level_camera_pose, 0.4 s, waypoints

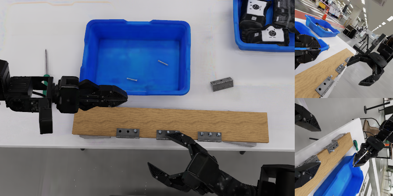R -13 756 93, -73 50 47, 54 0 84, 80. L -105 716 227, 95 30 4, -22 76 -61, 3. Camera 854, -5 95 30, 100 5 0
R497689273427550547554500584080 L474679307595530504478576439003

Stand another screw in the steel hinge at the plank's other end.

L471675297597510521513555417000
